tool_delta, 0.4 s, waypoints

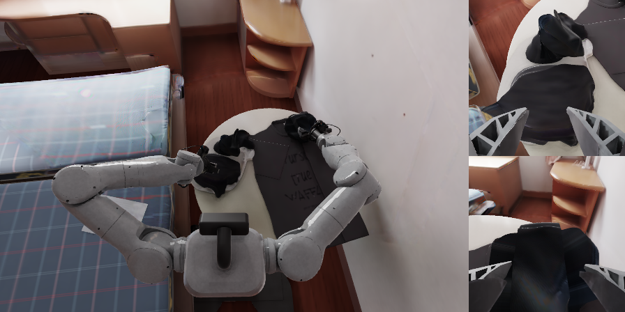R 361 1087 716, -22 54 82, 97 0 26, 78. L -123 1001 476, 19 87 46, 93 0 -38, 43. Camera 1200, -1 89 46, 100 1 0

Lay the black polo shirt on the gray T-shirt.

R533497477501500500501 L500500500500500500501
